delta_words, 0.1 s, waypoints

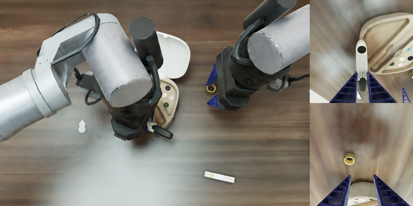R 129 816 264, -22 97 1, 1 2 -100, 40. L -6 788 192, 13 99 -7, 45 0 89, 17. Camera 866, 1 96 28, 100 -1 0

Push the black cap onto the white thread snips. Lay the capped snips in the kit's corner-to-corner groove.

R right 9 down 10 away 24 tipnear 1 cw 1 tipright 1 open 1 L up 2 away 22 cw 13 close 17
